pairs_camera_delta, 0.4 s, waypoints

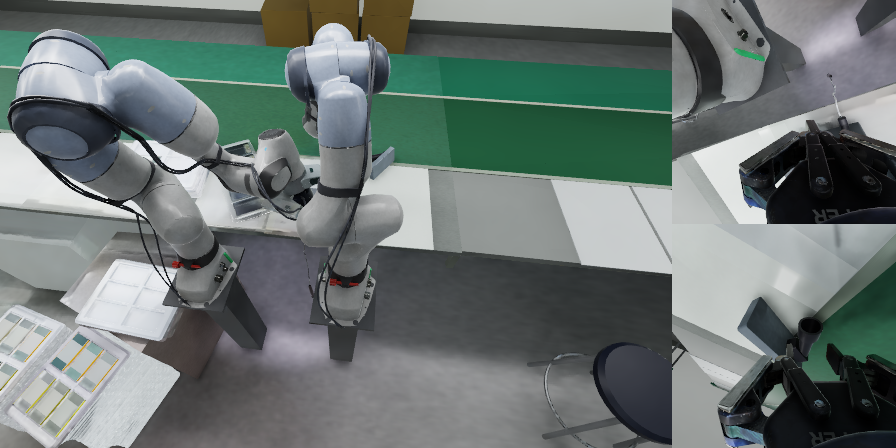R 123 -300 1275, 64 50 58, -26 -57 78, 47. L -74 0 1028, 25 66 71, -82 -24 52, 0. Camera 941, 0 -57 -82

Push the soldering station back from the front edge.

R: position x=+6 y=-7 z=+4 rotation rx=+1.6 ry=+3.9 rz=-1.1 grip=-1 | L: position x=+7 y=+21 z=+33 rotation rx=+5.6 ry=-3.1 rz=-4.3
